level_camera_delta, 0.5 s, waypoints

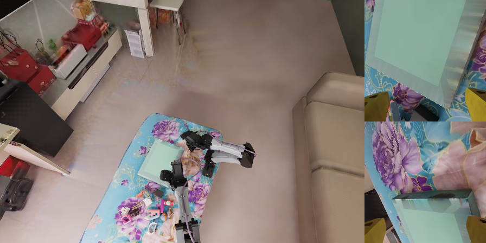R 24 1147 567, -45 77 46, 54 64 -55, 73. L -84 1148 331, -41 81 42, 89 46 -2, 73. Camera 1269, 0 84 54, 100 0 0

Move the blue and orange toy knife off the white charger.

R546489558496526494501 L434494435484436459494
